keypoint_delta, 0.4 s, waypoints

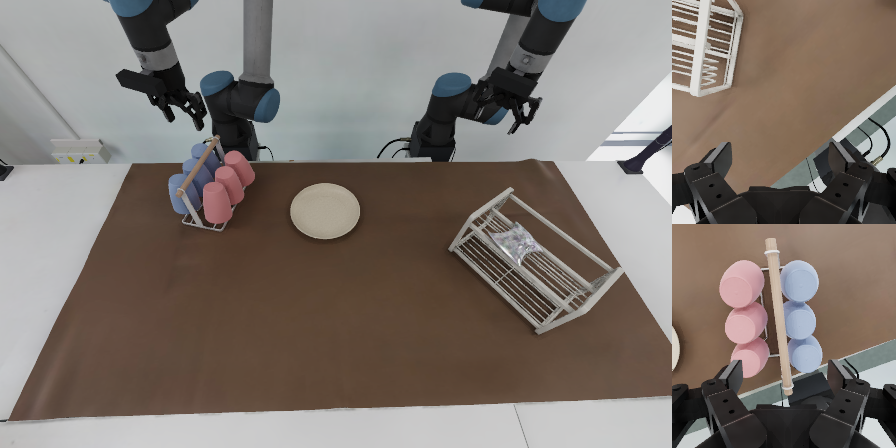R -375 492 649, -5 100 3, -95 -5 32, 75. L 426 492 664, 0 100 1, -76 -1 65, 85. Camera 801, 2 82 57, 100 -2 0

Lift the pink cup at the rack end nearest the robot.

R542517509478502576481494447 L500500500
